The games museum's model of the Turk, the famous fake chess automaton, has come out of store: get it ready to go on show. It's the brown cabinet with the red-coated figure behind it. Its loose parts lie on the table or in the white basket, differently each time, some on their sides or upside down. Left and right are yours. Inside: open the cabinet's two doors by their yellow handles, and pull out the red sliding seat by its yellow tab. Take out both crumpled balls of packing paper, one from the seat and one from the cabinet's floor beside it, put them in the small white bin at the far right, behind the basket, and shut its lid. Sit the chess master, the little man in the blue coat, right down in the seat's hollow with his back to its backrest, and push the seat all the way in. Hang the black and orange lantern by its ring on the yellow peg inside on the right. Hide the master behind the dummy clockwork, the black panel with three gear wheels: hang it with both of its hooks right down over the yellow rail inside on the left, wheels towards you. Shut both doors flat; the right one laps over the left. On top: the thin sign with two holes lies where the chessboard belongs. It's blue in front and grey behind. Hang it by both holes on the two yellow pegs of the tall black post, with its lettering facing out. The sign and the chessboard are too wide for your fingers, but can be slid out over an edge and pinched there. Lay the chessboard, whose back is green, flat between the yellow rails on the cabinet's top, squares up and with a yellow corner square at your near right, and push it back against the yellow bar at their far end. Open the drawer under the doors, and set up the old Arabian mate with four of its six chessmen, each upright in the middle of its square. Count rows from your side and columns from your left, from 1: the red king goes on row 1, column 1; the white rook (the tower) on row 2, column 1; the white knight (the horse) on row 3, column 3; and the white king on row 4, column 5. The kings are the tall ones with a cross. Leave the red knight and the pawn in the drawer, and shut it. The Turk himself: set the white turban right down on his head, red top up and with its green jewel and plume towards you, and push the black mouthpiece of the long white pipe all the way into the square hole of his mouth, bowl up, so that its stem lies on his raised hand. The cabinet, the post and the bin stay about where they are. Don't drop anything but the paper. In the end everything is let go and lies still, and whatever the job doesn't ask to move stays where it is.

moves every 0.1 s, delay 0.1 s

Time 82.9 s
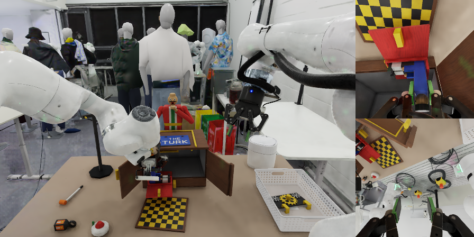C520 R548579419464587466584514447055e583521324 L472629454498586550400499497025e402523343

L500502501
L500501501500500500514
L500501501500500500512
L500501501500500500512
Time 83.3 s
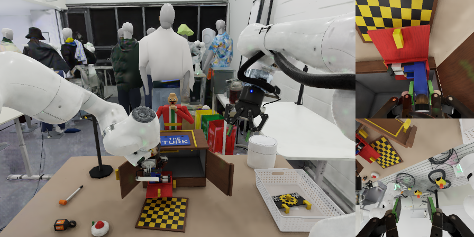C520 R548579419464587466584514447055e583521324 L472630454498586550400499497028e403523343

L500501500500500500505
hold
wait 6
L500495497
L500489494
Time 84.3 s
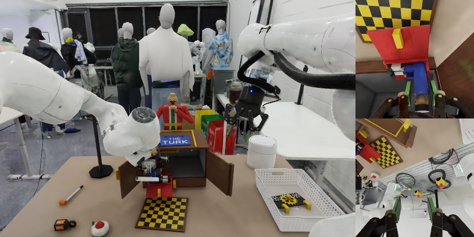C520 R548579419464587466584514447055e583521324 L472630454498586550400499497037e402523342

L500480488
L499477485
L500475483
L499476484
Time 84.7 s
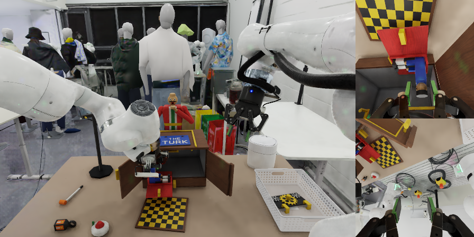C520 R548579419464587466584514447055e583521324 L473622450498586551400499497037e400522337

L499486489
L499496495
L500503500
hold
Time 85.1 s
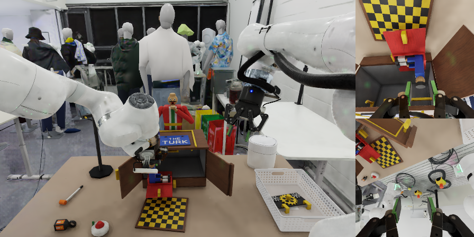C520 R548579419464587466584514447055e583521324 L472618447497586551400499497037e397521333

hold
hold
hold
L508503487
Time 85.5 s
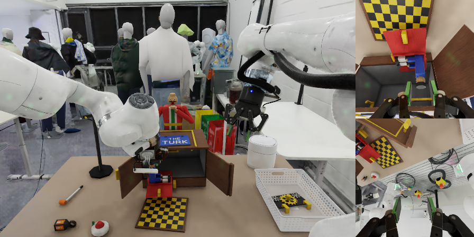C520 R548579419464587466584514447055e583521324 L472617447498586550400499497037e397521333

L516506475
L521508467501500500500
L511504481
L512509487503499500464
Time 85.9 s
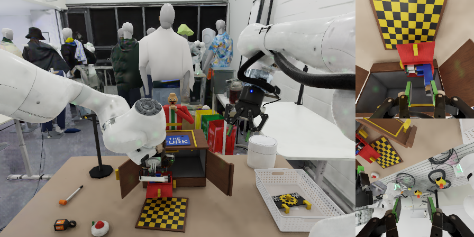C520 R548579419464587466584514447055e583521324 L479620438498586551400499498037e398521331

L518515486504499500464
L527520479504500500467
L516512489502500500476
L500512490502500499485
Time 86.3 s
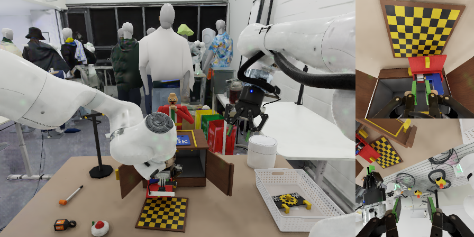C520 R548579419464587466584514447055e583521324 L487626430498584554400499497007e400521332

L491519483503500500494
L491527473503500500500
L496515484
L492515498
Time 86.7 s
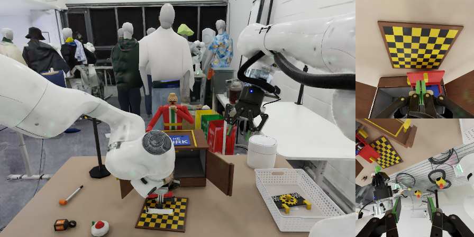C520 R548579419464587466584514447055e583521324 L484634422498583556400499497000e401521331

L486524503501500499500
L489525510
L498513519
L502501529
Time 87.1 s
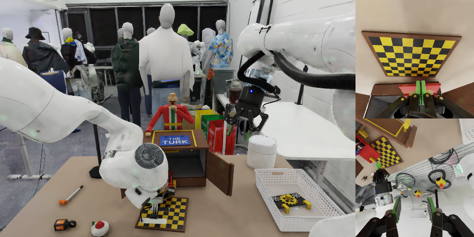C520 R548579419464587466584514447055e583521324 L480641425498582557400500497000e402522334

L501502529
L500501533
L500500537
L501500523
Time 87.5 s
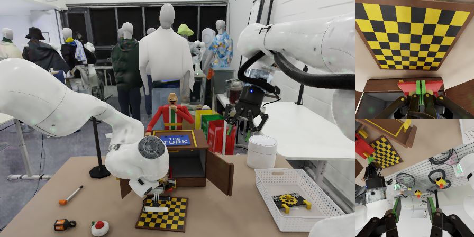C520 R548579419464587466584514447055e583521324 L480641438498582557400500497000e405523341

L501501523
L500500528
L499500526
L500502526
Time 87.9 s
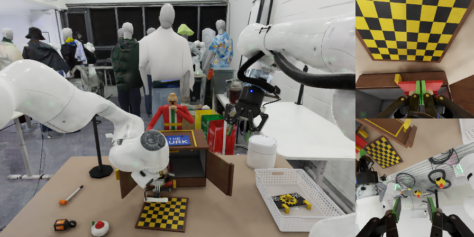C520 R548579419464587466584514447055e583521324 L479642450498582557400500497000e407525349

L501500527
L500498525
L500502518
L501501510
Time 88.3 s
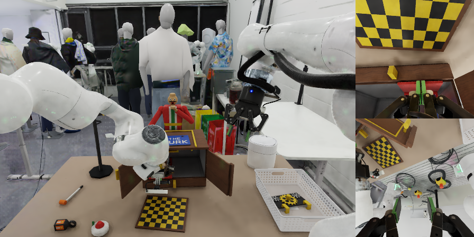C520 R548579419464587466584514447055e583521324 L479642458498582557400500497000e408527355

L501499513
L500501514
L500501507
L500500502
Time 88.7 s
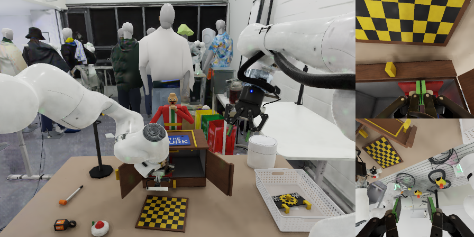C520 R548579419464587466584514447055e583521324 L479641462498582557400500497000e409528356

L501496488
L501493478
L501491474
L499495486
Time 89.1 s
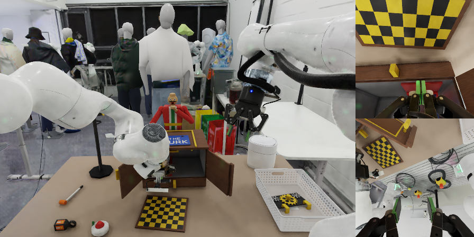C520 R548579419464587466584514447055e583521324 L480639456498582557400500497000e408527353

L499498491
L500499489
L500496487
L500496489
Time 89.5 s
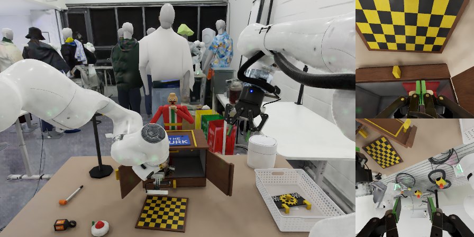C520 R548579419464587466584514447055e583521324 L480638453498582557400500497000e407525349

L499498492
L500499492
L500498492
L500498492
